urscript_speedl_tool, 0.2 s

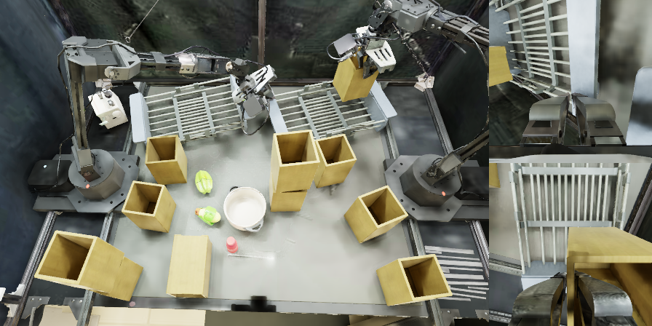R 335 647 657, -1 100 1, -25 -1 97, 6. L 68 733 653, 62 77 14, -76 64 -13, 1. Camera 831, -2 87 49, 100 3 0

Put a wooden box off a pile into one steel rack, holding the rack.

speedl(in_tool([0.001, 0.001, 0.015, 0.00, 0.00, 0.00]), a=5) # right
rq_move(255) # right
speedl(in_tool([-0.001, 0.003, 0.000, 0.00, 0.00, 0.00]), a=5) # left
rq_move(242) # left
